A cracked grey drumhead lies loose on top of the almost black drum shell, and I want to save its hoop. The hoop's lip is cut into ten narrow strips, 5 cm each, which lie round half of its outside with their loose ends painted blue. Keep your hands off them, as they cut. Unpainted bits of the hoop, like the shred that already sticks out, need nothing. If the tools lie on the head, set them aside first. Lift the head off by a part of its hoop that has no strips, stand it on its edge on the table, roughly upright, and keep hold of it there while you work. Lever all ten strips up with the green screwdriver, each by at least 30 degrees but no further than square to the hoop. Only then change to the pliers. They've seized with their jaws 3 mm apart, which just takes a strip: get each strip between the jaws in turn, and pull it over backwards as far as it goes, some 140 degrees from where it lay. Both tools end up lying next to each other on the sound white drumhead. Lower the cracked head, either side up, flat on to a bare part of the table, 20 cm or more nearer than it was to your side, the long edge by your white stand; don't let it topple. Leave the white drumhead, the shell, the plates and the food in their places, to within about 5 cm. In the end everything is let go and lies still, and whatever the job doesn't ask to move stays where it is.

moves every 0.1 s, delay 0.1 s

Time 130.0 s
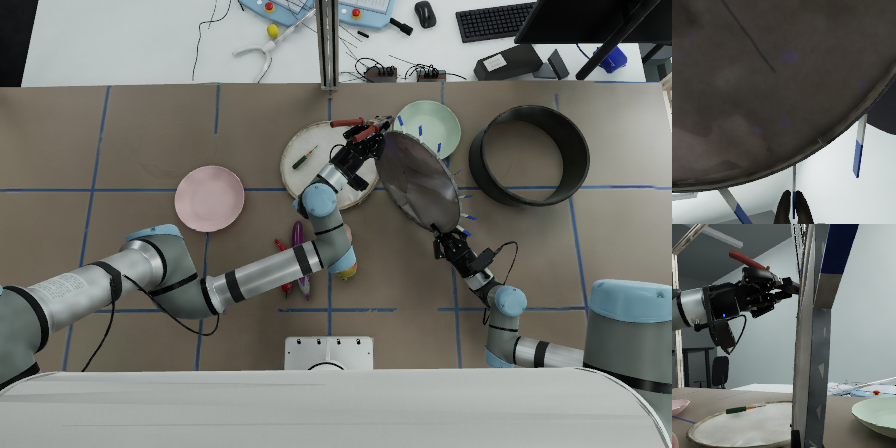C576 R570815334438489578577511563011 L529762390567486573436538566035

L509497488525506521490
L504499492518504515490
L500500496510502509490
L493498495505501504490
L488497493
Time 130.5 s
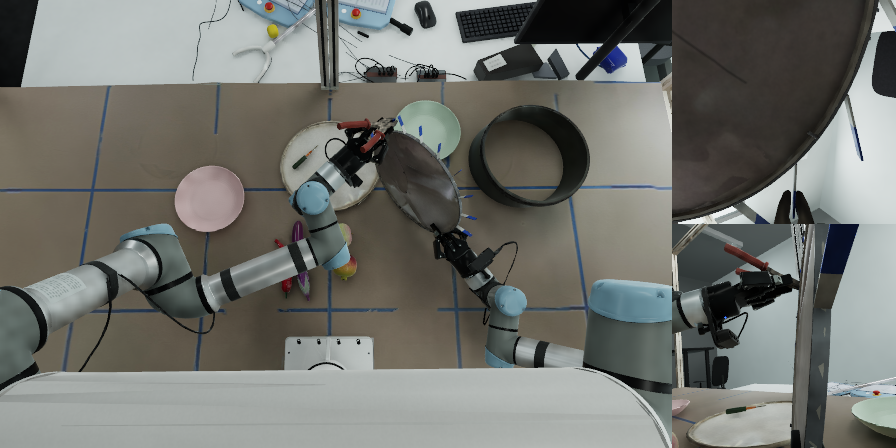C576 R570815334438489578577511563011 L531761388573483566435512575035

L485495490
L484495489
L484495489
L488495490494499496490
L492495492489497491490
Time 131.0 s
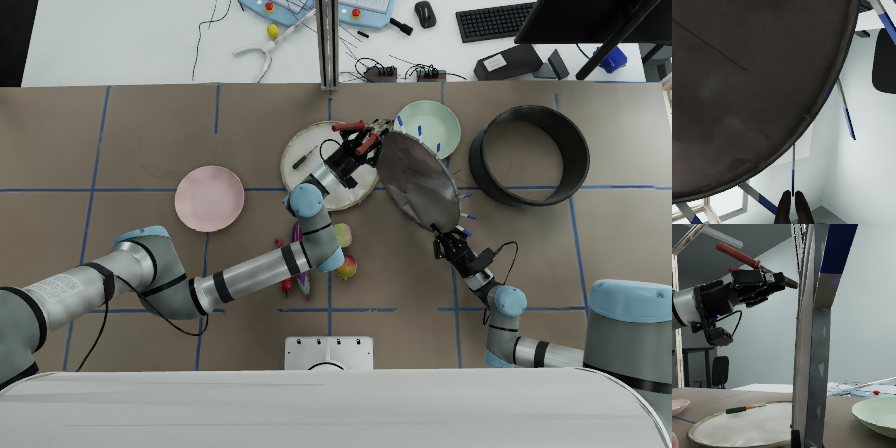C576 R570815334438489578577511563011 L527759385573483566435511575035

L496495493483496486490
L499496493480496484490
L500495493478495482490
L502493493477495481490
L502493493477495480490
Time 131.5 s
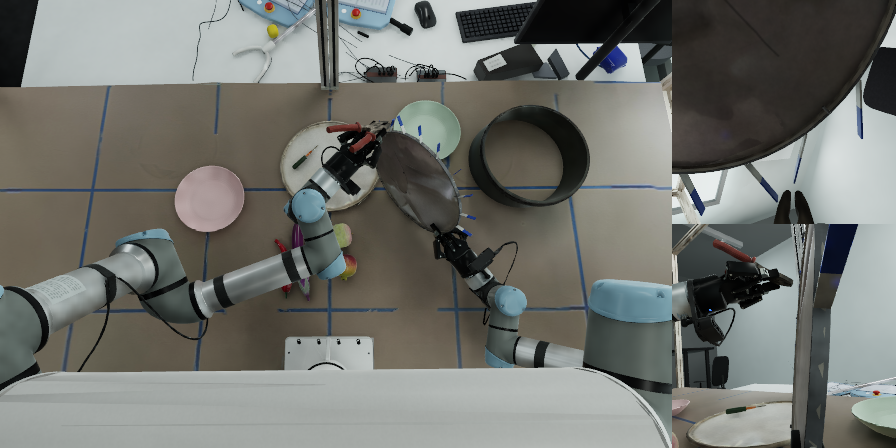C576 R570815334438489578577511563011 L526757384569484571435528570035

L502493493477495480490
L503493493477495480490
L503494493477495480490
L503494493477495480490
L503494493477495481490
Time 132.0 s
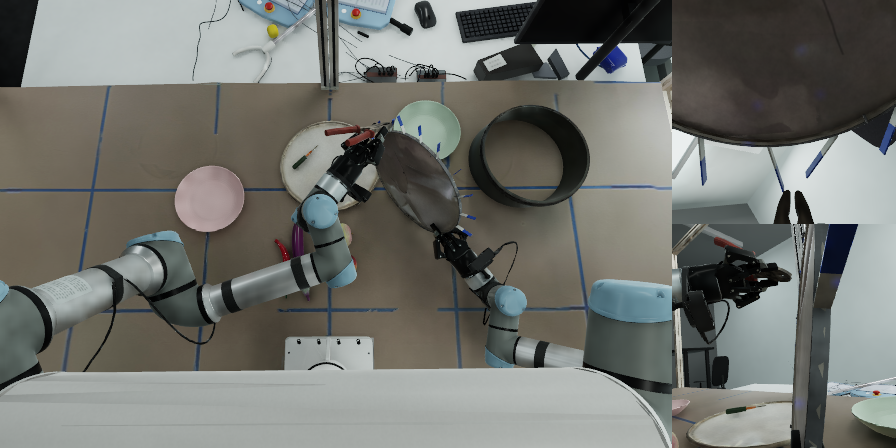C576 R570815334438489578577511563011 L526755382562489578441559555035

L503496495482496485490
L503497497488498490490
L504499499493499494490
L504500500496499497490
L504502501
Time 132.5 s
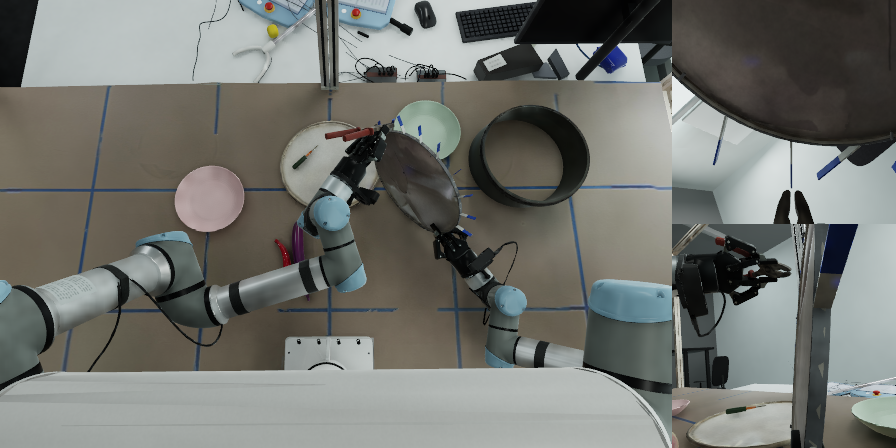C576 R570815334438489578577511563011 L527753382558494581449575542035

L504502501
L504502501
L504502501
L504502501
L504502501
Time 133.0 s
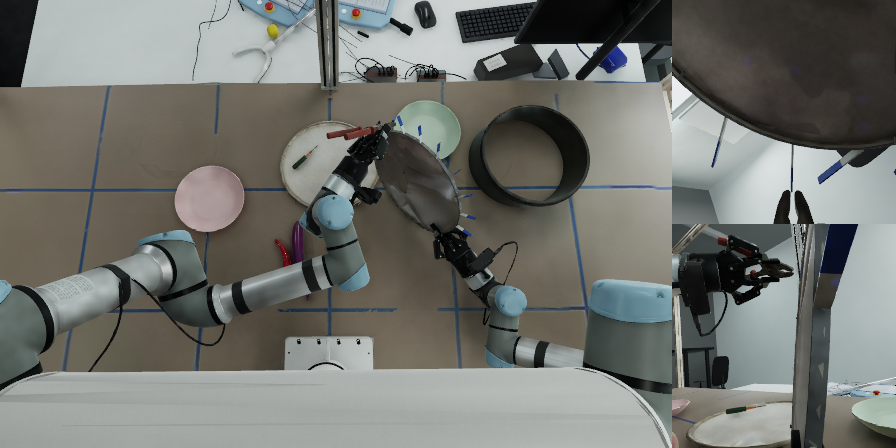C576 R570815334438489578577511563011 L528754382557495582449576540035

L503502501
L503502501
L502501501
hold
hold
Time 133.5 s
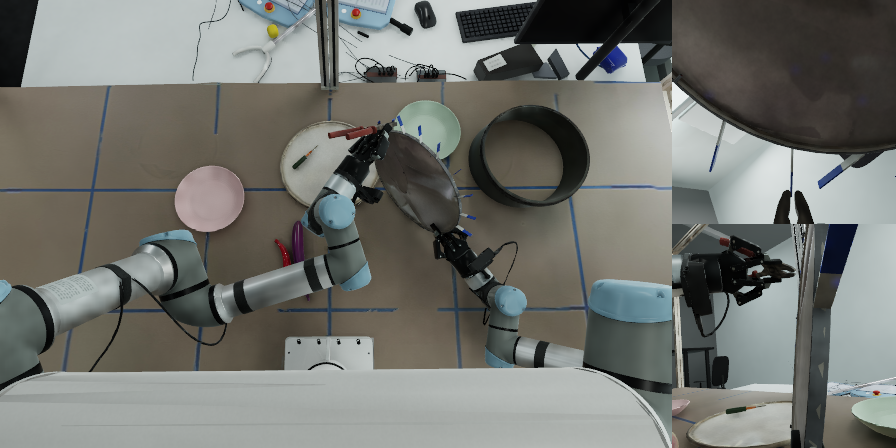C576 R570815334438489578577511563011 L529754383557495582449576540035

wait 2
L501501500500501500490
L502501501
L504501502
L505502504
L507502506
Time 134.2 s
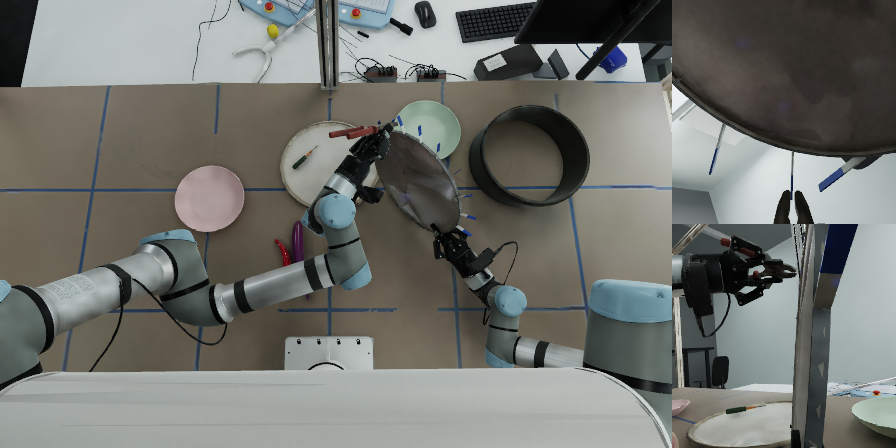C576 R570815334438489578577511563011 L529754383558495582450576540035

L509502507
L510502509
L511502509
L509501507501501502490
L507499504503501503490
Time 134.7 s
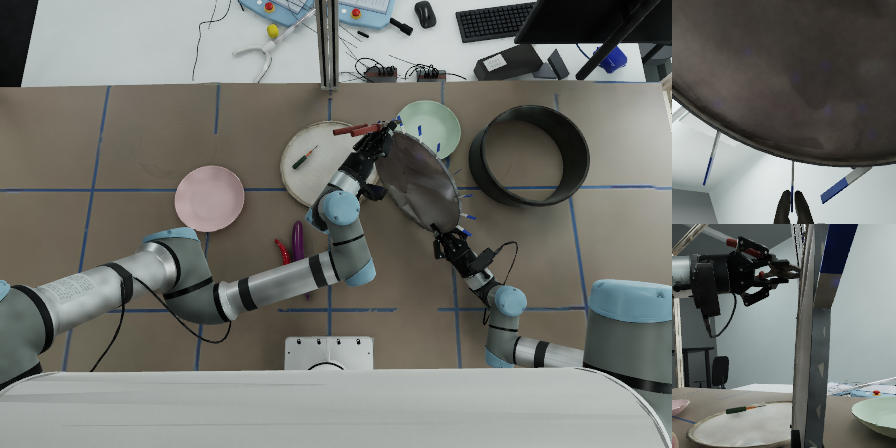C576 R570815334438489578577511563011 L532755385558495581450576541035

L506496500509503508490
L506494498515503512490
L506493495520504516490
L505493494522505519490
L506493493524505520490
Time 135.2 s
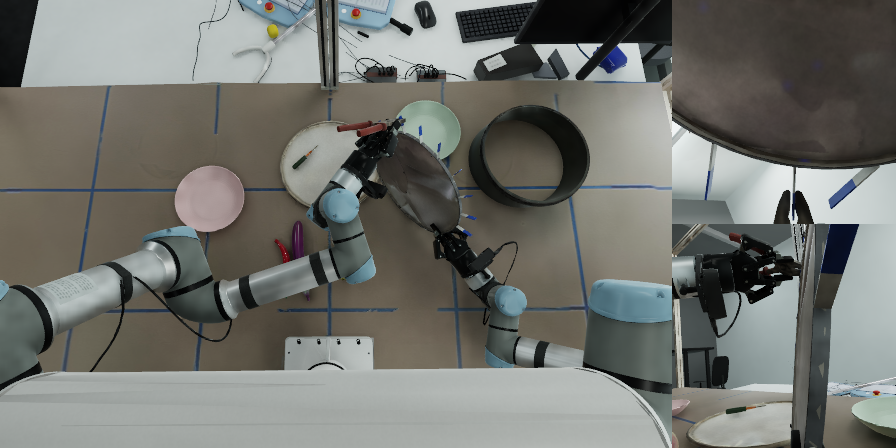C576 R570815334438489578577511563011 L535754385561492579445567550035

L506494493524505520490
L506495492525505520490
L506495492525505521490
L506496491525505521490
L507497491525505521490
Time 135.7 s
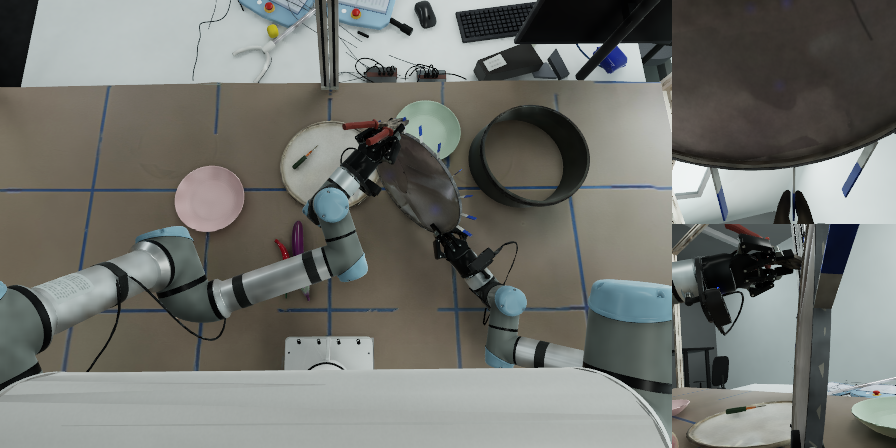C576 R570815334438489578577511563011 L537752383567486573436539566035

L507498490525506521490
L508498489525506521490
L508499489525506520490
L508500488525506520490
L508502488525505520490
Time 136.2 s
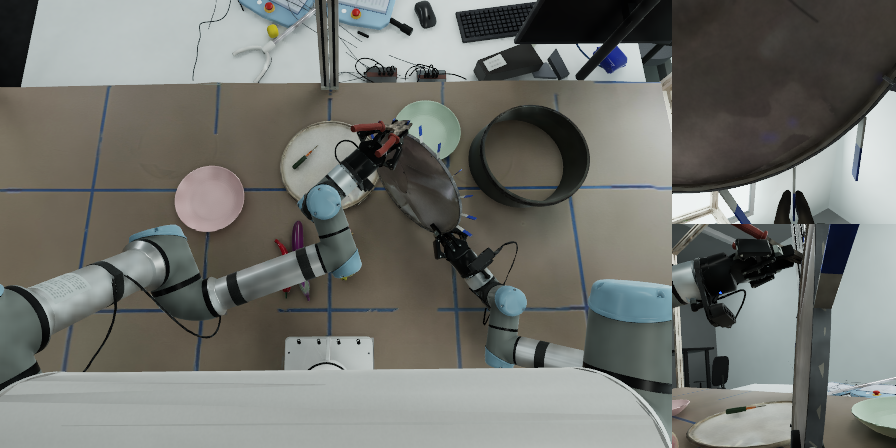C576 R570815334438489578577511563011 L540751380575484564436506576035

L508503488525505520490
L504502491518504515490
L500501495511502509490
L494499494505501505490
L489497492
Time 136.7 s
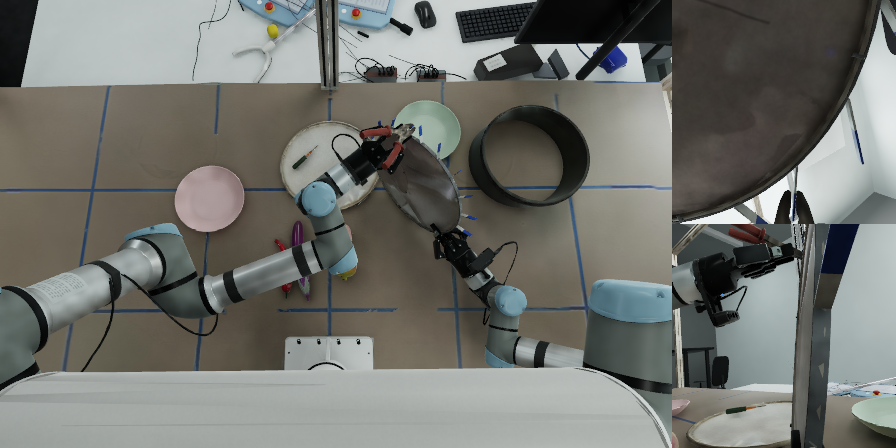C576 R570815334438489578577511563011 L542751377580485557441479578035

L486495489
L485495488
L485495488
L489495489495499495490
L494496490489497490490
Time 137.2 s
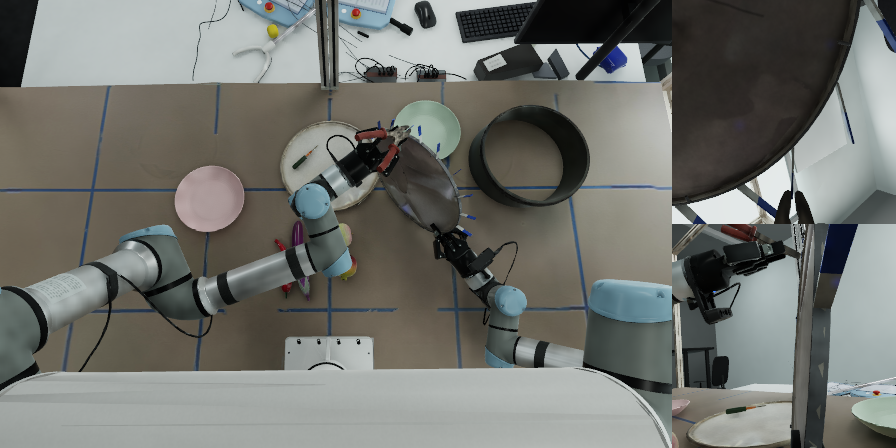C576 R570815334438489578577511563011 L539749375581485557441478578035

L497496491483496486490
L499496492480495483490
L500496493478495482490
L502495492477495481490
L503494492476495480490
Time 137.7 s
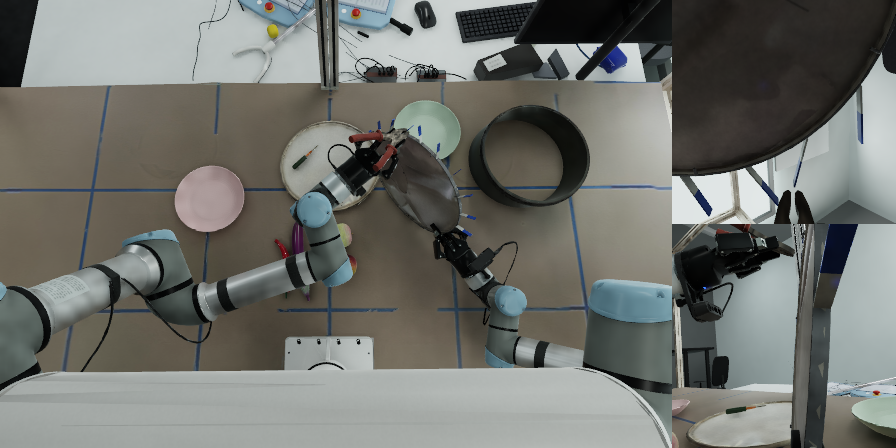C576 R570815334438489578577511563011 L537748373577484562437496577035

L503494492476495480490
L503494492476495480490
L503495492476495480490
L503495492477495480490
L503495492477495480490
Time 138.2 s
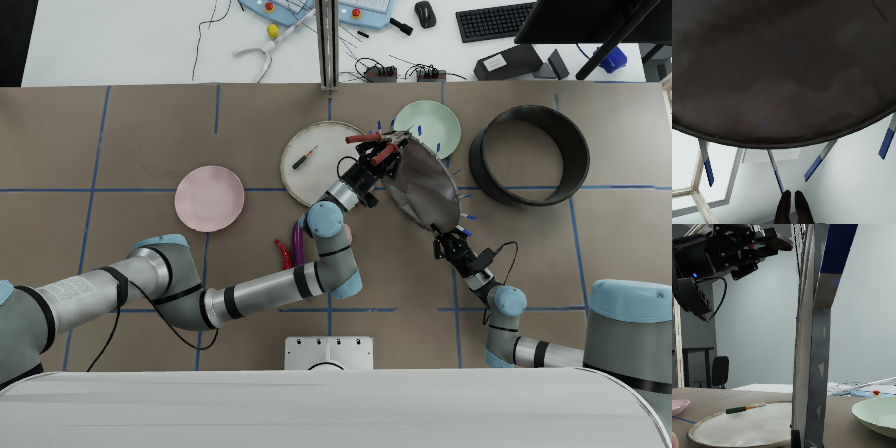C576 R570815334438489578577511563011 L538746371569485571435531570035

L503496494482496485490
L504498497488497490490
L504499499493499494490
L504500500496499497490
L504502501
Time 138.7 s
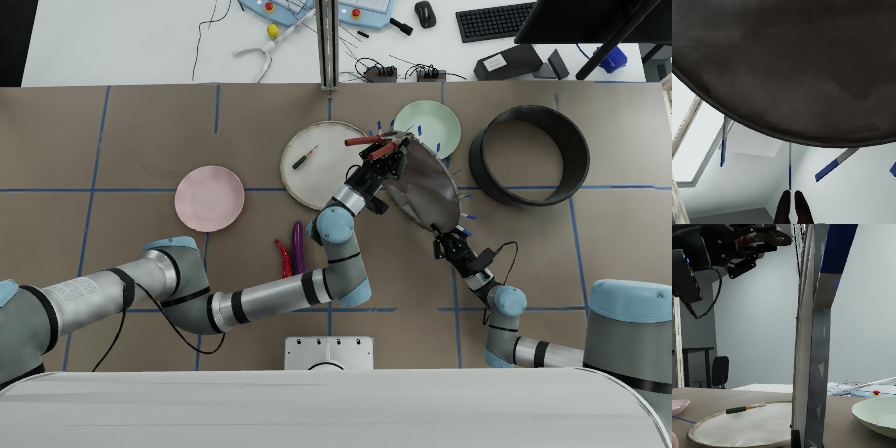C576 R570815334438489578577511563011 L539745370565488575439551561035

L504502501
L504502501
L504502501
L503502501
L503501501
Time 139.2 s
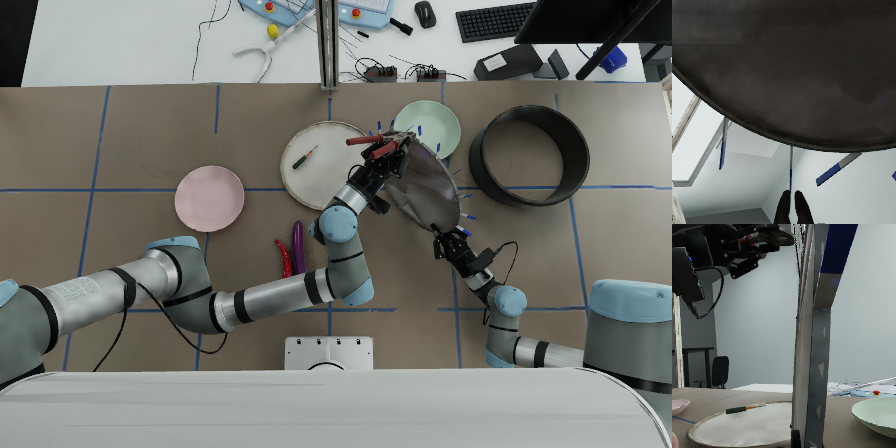C576 R570815334438489578577511563011 L540745371564488576439552560035

L503501501
L503501501
L503501501
L502501501
hold
